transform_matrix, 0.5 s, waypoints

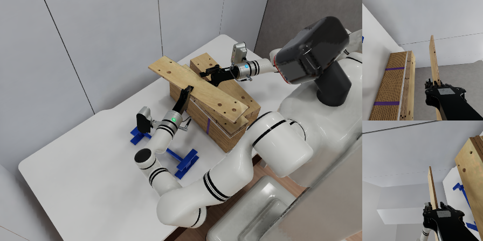R 385 17 264, 39 92 9, -2 10 -99, 35. L 374 93 271, 42 -90 -10, 1 -11 99, 8. Camera -90 553 1032, 42 -38 -82, -67 -74 0
right matrix: 0.921 -0.025 0.388 0.385 -0.383 0.103 0.918 0.017 -0.063 -0.994 0.085 0.264; gripper: 0.035
left matrix: 0.909 0.009 0.417 0.374 0.415 -0.106 -0.904 0.093 0.036 0.994 -0.099 0.271; gripper: 0.008

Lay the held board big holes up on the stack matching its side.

right matrix: 0.922 -0.015 0.388 0.385 -0.384 0.103 0.917 0.026 -0.054 -0.995 0.089 0.266; gripper: 0.000
left matrix: 0.909 0.010 0.417 0.374 0.415 -0.102 -0.904 0.092 0.033 0.995 -0.097 0.272; gripper: 0.000
